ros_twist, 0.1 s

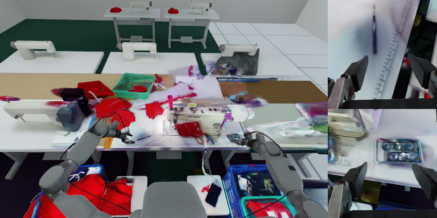R 591 -560 95, 66 10 -74, 14 -99 0, 70. L 614 225 76, 23 -57 -79, -93 -37 0, 60. Camera -61 33 1108, 69 -3 -72, -2 -100 2

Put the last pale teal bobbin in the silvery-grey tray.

finished: true
